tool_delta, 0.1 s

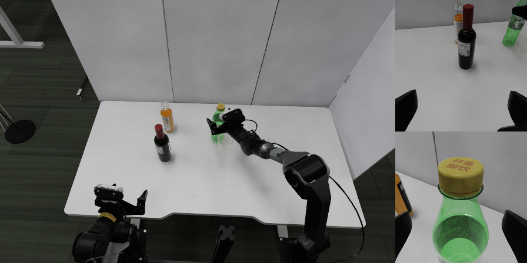R 86 842 653, -47 30 83, 87 1 49, 98. L -224 776 302, 18 52 84, 98 -1 -21, 99. Camera 1024, -1 82 57, 100 1 0

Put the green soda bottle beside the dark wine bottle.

R480499504501494499501 L500500500
